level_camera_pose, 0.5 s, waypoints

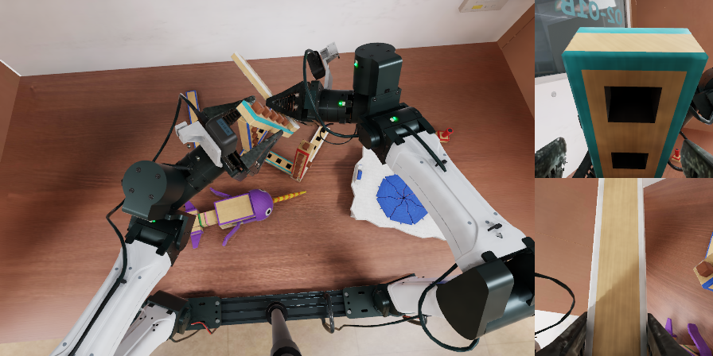R 16 474 313, -94 27 22, 34 88 35, 31. L -9 390 230, 79 -23 58, 61 9 -79, 66. Camera 786, 0 95 32, 100 0 0
R504618328406527522534588535031 L498597307579477558561509421066

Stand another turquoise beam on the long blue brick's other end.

R504618328406527522533588535000 L498597307579477557560509421023
